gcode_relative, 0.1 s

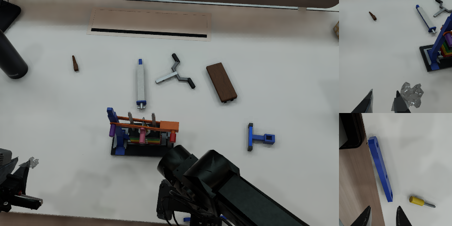R 237 -83 89, -2 -14 -99, 100 -9 -1, 26. L 286 287 211, 81 -14 -57, -17 -98 -1, 22. Camera 149 0 765, 42 2 -91, 5 -100 0

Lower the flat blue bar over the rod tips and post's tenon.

T1 G91 G1 X-1.4 Y-3.2 Z-9.0 A-1.0 B0.2 C2.1 S26.2
T2 G91 G1 X0.0 Y0.0 Z0.0 A0.0 B0.0 C0.0 S22.9
